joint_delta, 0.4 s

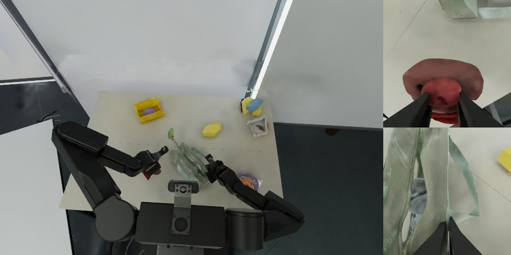R joints -16 43 52 -129 -36 -19 55, 319 -94 146, 52 50 -69, 70 -72 0, 3. L joints 95 -42 -124 144 78 58 -60, 288 175 211, 26 1 -96, -71 -68 -20, 28. Camera -92 -28 1243, 50 2 -86, 7 -100 1

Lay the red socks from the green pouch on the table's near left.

R500500500500500500500497 L453384463486391398499490
